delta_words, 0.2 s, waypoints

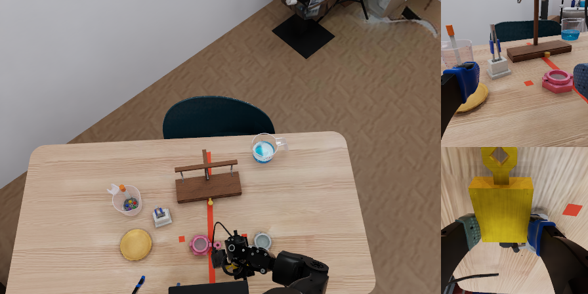R 62 1252 216, 21 98 3, -18 1 98, 46. L -185 1179 141, 18 -10 98, 98 7 -18, 95. Camera 1299, -1 90 44, 100 1 0

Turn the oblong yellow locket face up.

R right 1 up 1 away 2 tipaway 0 close 46
